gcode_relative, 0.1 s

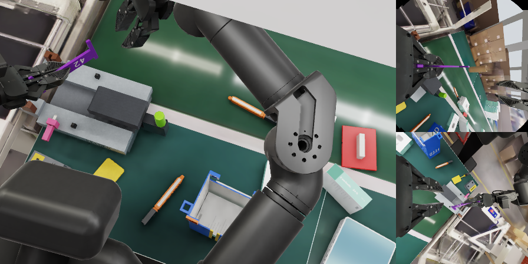R 458 86 440, -21 43 -88, 74 65 15, 33. L 395 238 293, 76 -45 -46, -55 -83 -10, 6. Camera 51 -217 1200, 32 11 -94, 34 -94 0

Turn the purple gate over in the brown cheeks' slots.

T1 G91 G1 X0.5 Y-0.1 Z0.2 A0.0 B0.0 C0.0 S31.7
T2 G91 G1 X-0.6 Y-8.3 Z7.2 A0.3 B-0.4 C-2.1 S0.0
